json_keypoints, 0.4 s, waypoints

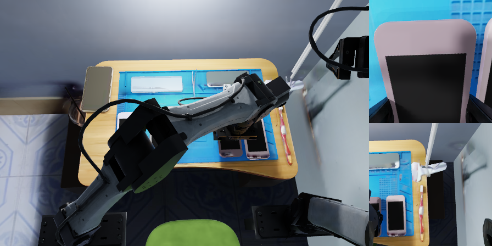R 272 -315 308, 49 0 -87, -1 -100 0, 98. L 232 -119 29, 4 2 -100, -2 -100 -2, 65. Camera -10 40 723, 37 -5 -93, -4 -100 3
{"right": {"points": [212.6, -314.9, 412.2, 272.4, -256.4, 308.0, 271.1, -374.0, 307.6]}, "left": {"points": [226.9, -120.6, 148.8, 231.2, -161.1, 28.2, 232.5, -76.3, 29.6]}}

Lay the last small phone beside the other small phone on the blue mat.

{"right": {"points": [213.9, -314.4, 412.9, 273.5, -254.7, 309.1, 273.7, -372.7, 308.4]}, "left": {"points": [224.7, -122.1, 144.2, 229.3, -142.5, 24.0, 229.2, -98.8, 24.6]}}
